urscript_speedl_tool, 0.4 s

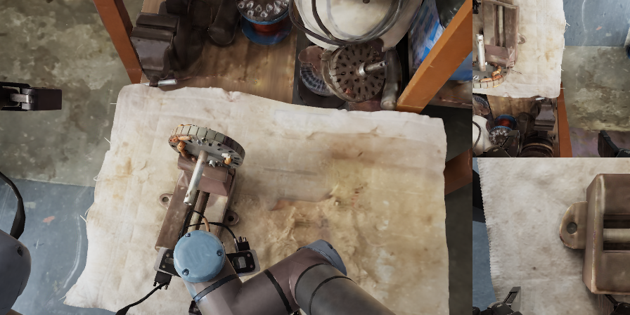R -56 995 132, 0 100 0, 27 0 96, 87. L -298 572 335, 7 86 50, -99 2 11, 88. Camera 1010, 0 92 39, 100 0 0

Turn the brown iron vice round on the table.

speedl(in_tool([0.059, -0.011, -0.002, 0.00, 0.00, 0.21]), a=5) # right
rq_move(1) # right
speedl(in_tool([0.000, 0.000, 0.000, 0.00, 0.00, 0.00]), a=5) # left
rq_move(0) # left
